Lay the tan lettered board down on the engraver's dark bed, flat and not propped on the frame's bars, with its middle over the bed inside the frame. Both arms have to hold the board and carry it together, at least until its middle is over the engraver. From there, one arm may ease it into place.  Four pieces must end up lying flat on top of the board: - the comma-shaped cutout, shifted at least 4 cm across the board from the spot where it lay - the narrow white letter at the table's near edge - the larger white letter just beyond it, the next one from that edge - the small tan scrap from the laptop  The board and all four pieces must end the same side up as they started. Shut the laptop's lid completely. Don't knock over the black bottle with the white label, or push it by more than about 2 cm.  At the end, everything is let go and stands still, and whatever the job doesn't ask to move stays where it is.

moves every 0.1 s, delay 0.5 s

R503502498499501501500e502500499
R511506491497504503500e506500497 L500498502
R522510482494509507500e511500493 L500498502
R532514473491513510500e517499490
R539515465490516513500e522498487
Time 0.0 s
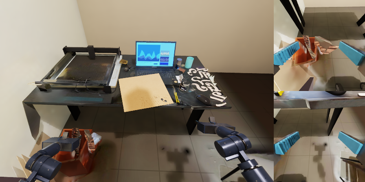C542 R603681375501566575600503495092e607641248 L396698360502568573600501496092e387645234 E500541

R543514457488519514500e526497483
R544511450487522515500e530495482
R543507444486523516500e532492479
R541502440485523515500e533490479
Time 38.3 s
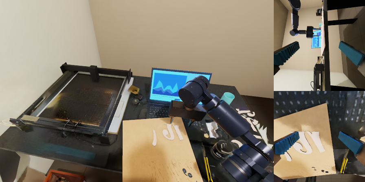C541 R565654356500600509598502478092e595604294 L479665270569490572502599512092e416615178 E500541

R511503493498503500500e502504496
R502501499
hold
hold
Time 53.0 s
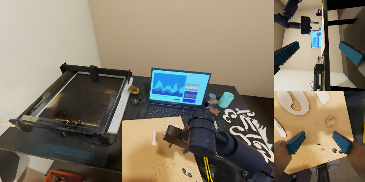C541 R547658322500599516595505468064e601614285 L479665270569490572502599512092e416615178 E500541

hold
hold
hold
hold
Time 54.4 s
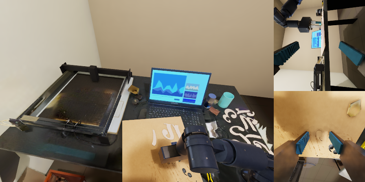C541 R543663312501599512599497516043e605609289 L479665270569490572502599512092e416615178 E500541

R500503500
R501502500
R500501500
R500501500
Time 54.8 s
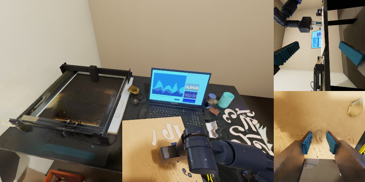C541 R543664312501599513599497515033e605610289 L479665270569490572502599512092e416615178 E500541

R500501500
R500501500
R500501500
R500502500
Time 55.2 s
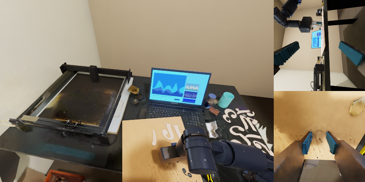C541 R543665312501599513599497515033e605610289 L479665270569490572502599512092e416615178 E500541

hold
R500501501
R500502501
hold
R500500500
hold
R500500500
R500499500
hold
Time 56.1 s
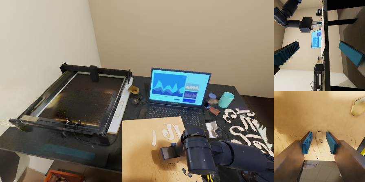C541 R543666312501599513599497515033e605610289 L479665270569490572502599512092e416615178 E500541

R501499500500500500491
R501499500500500500491
R501499500500500500483
R500500500500500500484
R500500500500500500489
R500500500500500500490
R500499499501501495494
R500498500502501490494
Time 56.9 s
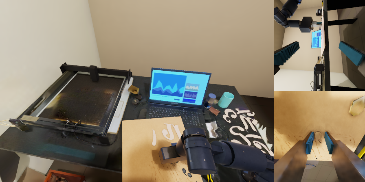C541 R543666312502599513599496515020e605610289 L479665270569490572502599512092e416615178 E500541

R499497500502501488494
R499497499502501487490
R498497499502501486490
R498497500502502485490
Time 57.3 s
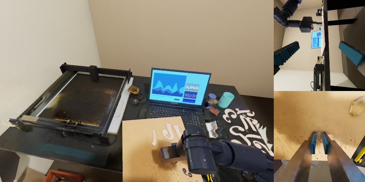C541 R543666312503599513599495514014e604610289 L479665270569490572502599512092e416615178 E500541

R497496500503502485490
R498496499503501485490
R498493498501500492490
R498490498
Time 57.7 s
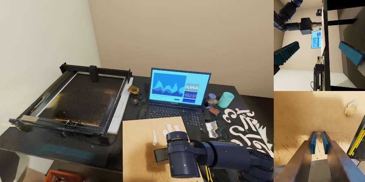C541 R544665312525596516596473511014e590606291 L479665270569490572502599512092e416615178 E500541

R499485499499501508490
R498480498498501516490
R499476497498501518490
R499474497498501518490
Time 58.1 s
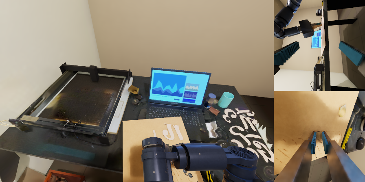C541 R543663311543589518589455509014e579603291 L479665270569490572502599512092e416615178 E500541

R499485499499501510490
R500497500e505496503
Re502496503
hold
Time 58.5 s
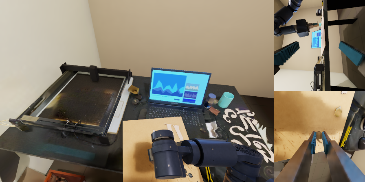C541 R542656310529594516595469508014e583603293 L479665270569490572502599512092e416615178 E500541

hold
hold
R486509503499500503490e496505496
R458529511498501510490e486515487
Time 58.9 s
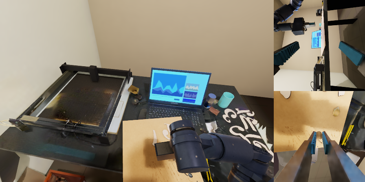C541 R542650310518597514598481507014e590603294 L479665270569490572502599512092e416615178 E500541

R442542517498501514490e479521479
R456534514500500511490e483516482
R482514505500500504490e493507492
R497502501
hold
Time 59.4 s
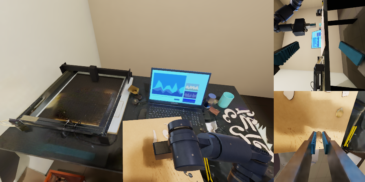C541 R537654312514598513599485508014e589604293 L479665270569490572502599512092e416615178 E500541

hold
hold
R500500500500500501540
R500499500501500501540
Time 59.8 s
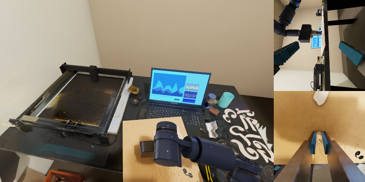C541 R523665316502599512600497507014e583609287 L479665270569490572502599512092e416615178 E500541

R500490499500500500540
R500481498500500500540
R499488498501500500528
R499497499500500500508
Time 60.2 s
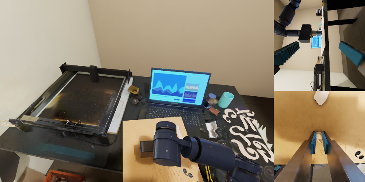C541 R523665316502599512600497507021e583609287 L479665270569490572502599512092e416615178 E500541

R500500500
hold
hold
R499499506501501501500e500500500
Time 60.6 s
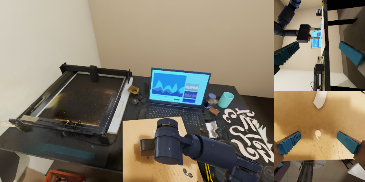C541 R523660316502599512600497507088e582608288 L479665270569490572502599512092e416615178 E500541

R496498521503503502500e498498501
R494496540506506504500e496495503
R495494556509508505500e494493504
R499493567510509504500e492491505
R506492573511510503500e489490505
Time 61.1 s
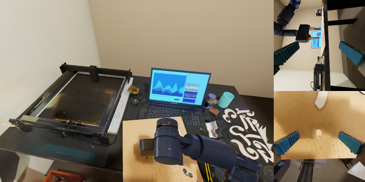C541 R523660316502599512600497507091e582608288 L479665270569490572502599512092e416615178 E500541

R512491574512509502500e489490505
R519495569511508499500e489489505
R522496561510506498500e490490504
R524499551508504496500e491491503
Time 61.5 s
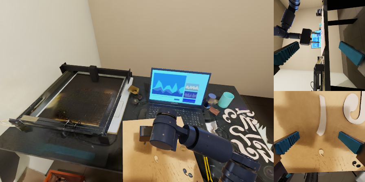C541 R521658339498597524600503495091e579605290 L479665270569490572502599512092e416615178 E500541

R521499539507502496500e492493502
R516501526505501497500e495496501
R509501515503500498500e497497501
R503500506e499498501
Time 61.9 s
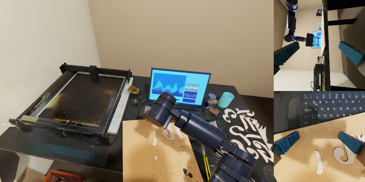C541 R527656366501592538599505485091e575601292 L479665270569490572502599512092e416615178 E500541

hold
hold
hold
hold
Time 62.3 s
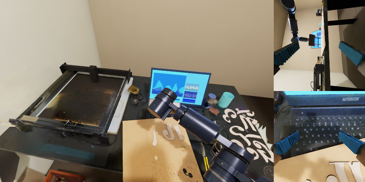C541 R535656381507589546598501482091e572598292 L479665270569490572502599512092e416615178 E500541

R500505497
R499511493
R499509494
R501505492
R501503488
R501503490
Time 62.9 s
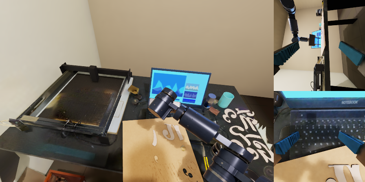C541 R536656382508588547598501483091e572599292 L479665270569490572502599512092e416615178 E500541

R504502491e509505500
R507502489e512507499
R507502491
R506502491
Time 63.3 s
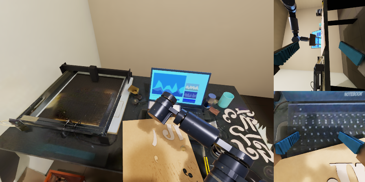C541 R535658379507588547598501483091e573602290 L479665270569490572502599512092e416615178 E500541

R507502489
R506502491
R505502491
R506502489
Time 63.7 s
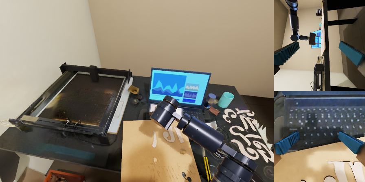C541 R537659374507588547598501483091e578606289 L479665270569490572502599512092e416615178 E500541

R505502491
R505502490
R506502488e509506497
R505502491e507504498
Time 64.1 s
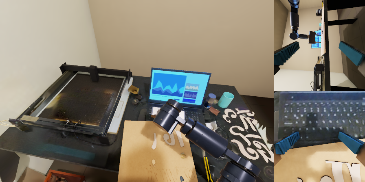C541 R539659370507588547598501483091e580610287 L479665270569490572502599512092e416615178 E500541

R503501496
hold
R501495504
R501489508
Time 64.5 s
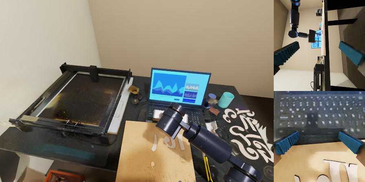C541 R542660366507588547598501483091e583613284 L479665270569490572502599512092e416615178 E500541

R510475502
R519463494
R513478496
R503495500
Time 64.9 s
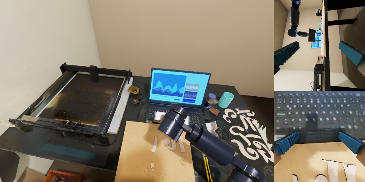C541 R543660364508588547598501483091e585614284 L479665270569490572502599512092e416615178 E500541

hold
hold
hold
R501501500500502500500e500500500
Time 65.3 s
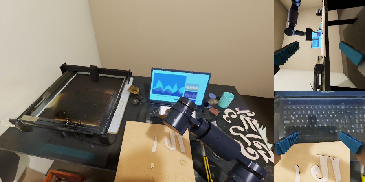C541 R547649364508588547598501483091e587612286 L479665270569490572502599512092e416615178 E500541

R504501500502506502500e502502498
R508500499504510504500e507507495
R511500498506514506500e510509493
R512499498508517508500e513511490
R513499496509518510500e514512489
R513499495510518511500e515513487
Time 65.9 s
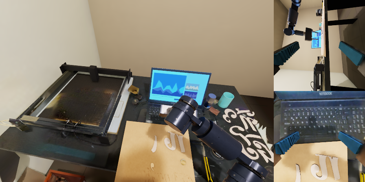C541 R548649364508588547598502480091e588612287 L479665270569490572502599512092e416615178 E500541

R513499493509518511500e514512487
R511499492509517512500e514511487
R509498492508516512500e513510488
R508499492506513510500e510508490
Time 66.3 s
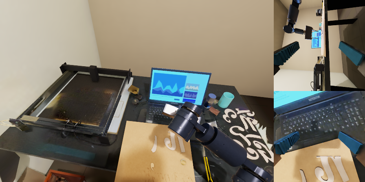C541 R553648363510584554590515459091e592615283 L479665270569490572502599512092e416615178 E500541

R506499494505509507500e508506492
R503499496503505504500e505503495
Re502501498
hold
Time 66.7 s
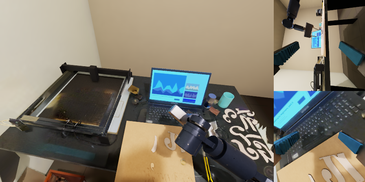C541 R558647360511577563569540439091e598621277 L479665270569490572502599512092e416615178 E500541

hold
hold
hold
R503487496503501502500
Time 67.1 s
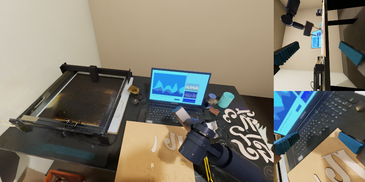C541 R559646358512575566560547436091e601623275 L479665270569490572502599512092e416615178 E500541

R505473492506503505500
R507475487509504508500
R510482483511505510500
R512486482512506511500
R511486482512506511500
R511485481512505510500
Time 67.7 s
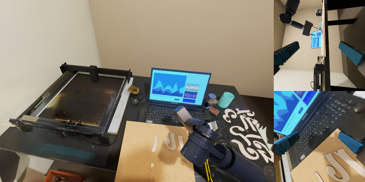C541 R560640357510572569557553437091e602624272 L479665270569490572502599512092e416615178 E500541

R511485481512505510500
R512485481512506511500
R511485481512506511500
R511485481512505510500
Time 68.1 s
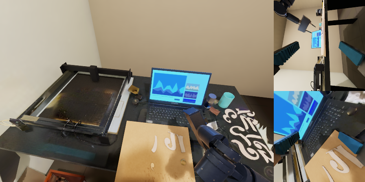C541 R564634350507561579543569442092e607628263 L479665270569490572502599512092e416615178 E500541

R512485481512505510500
R512486481512506510500
R511484481512506510500
R511484481512505510500
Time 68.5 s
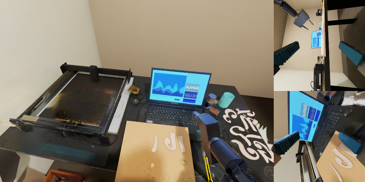C541 R569626342505546589525585454092e615632249 L479665270569490572502599512092e416615178 E500541

R511485481512505510500
R511485481512506510500
R512484481512506510500
R506492489506503506500
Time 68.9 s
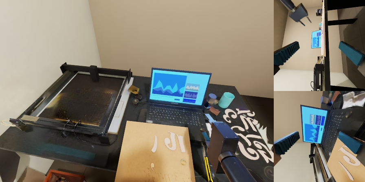C541 R574619334507529595506595470092e622632234 L479665270569490572502599512092e416615178 E500541

R501499498e499500493
hold
hold
hold
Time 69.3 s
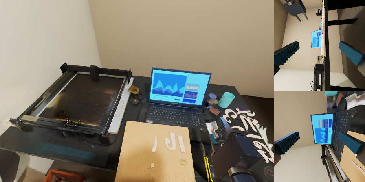C541 R579611326513512598488599489092e627631224 L479665270569490572502599512092e416615178 E500541

hold
R496500499501499499500e502500501
R485501497504496498500e504499506
R471503493507493497500e508498511
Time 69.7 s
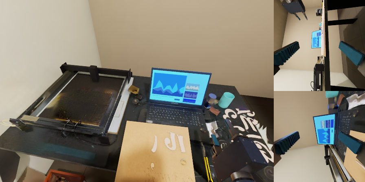C541 R580610324514509599485599493092e628630221 L479665270569490572502599512092e416615178 E500541

R459506487510489496500e510497517
R450511478513484495500e514495521
R446518469514480494500e516493523
R444528457513476494500e516492524
R450539445512472493500e517490524
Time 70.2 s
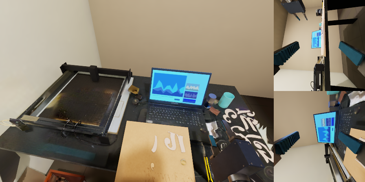C541 R575611323510505599487599496092e629629223 L479665270569490572502599512092e416615178 E500541

R460549435510469492500e519488523
R475557431506468492500e518487521
R490562426502467492500e517487518
R505563428499469492500e516487515
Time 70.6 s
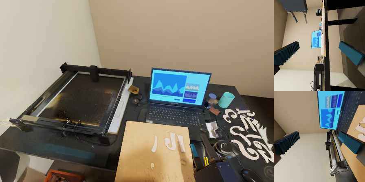C541 R552617312483487598492599512092e635627232 L479665270569490572502599512092e416615178 E500541

R516558434496473491500e513489511
R522548444495478492500e512490509
R522536460495484494500e508493506
R514520478497491496500e505495503
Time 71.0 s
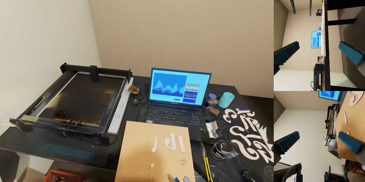C541 R537639283439480577493598521092e642622241 L479665270569490572502599512092e416615178 E500541

R505507493499497498500e502498501
R501501499
hold
hold
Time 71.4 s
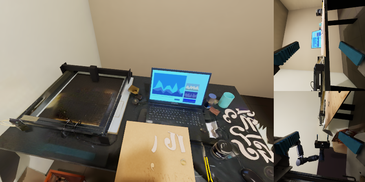C541 R543662256413492549498599513092e647618246 L479665270569490572502599512092e416615178 E500541

hold
L502499504501499499500e501502502
L507499513502495498500e505506508
L514500524502491497500e511510514
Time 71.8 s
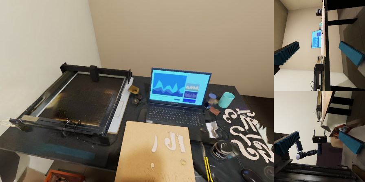C541 R546665253411495544500599512092e649616247 L479665270569490572502599512092e416615178 E500541

L521501532501489496500e515513520
L527504533500489497500e516514524
L531506529499490499500e517513525
L531508523497493500500e515510523
L527507517497496500500e512508519
L517504509498498500500e508505512
